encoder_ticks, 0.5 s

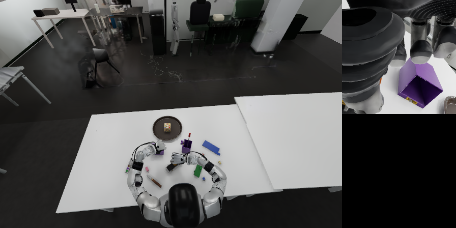R joints -44 -42 48 2 -68 -36 4, 311 5 83, 44 11 -89, 1 -99 -12, 29, tips -7 -80 131, -8 -122 131, 4 -79 86, 19 -84 84, 33 -87 74. L joints -51 43 -29 20 47 -44 -35, 368 106 134, 22 13 -97, 52 -85 0, 24, tips -11 78 134, -13 115 134, -1 79 85, 14 83 83, 28 83 77. Camera -73 42 1062, 64 -2 -77, -6 -100 -2
1545,1571,2597,2065,1276,1633,2095,29,-7,-80,131,-8,-122,131,4,-79,86,19,-84,84,33,-87,74,1464,2541,1718,2274,2584,1545,1646,24,-11,78,134,-13,115,134,-1,79,85,14,83,83,28,83,77

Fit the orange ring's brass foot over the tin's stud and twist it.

1562,1582,2607,2079,1240,1654,2077,0,-7,-80,131,-8,-123,131,4,-79,86,19,-84,84,33,-87,74,1464,2541,1718,2274,2584,1545,1646,28,-11,78,134,-13,115,134,-1,79,85,14,83,83,28,83,77
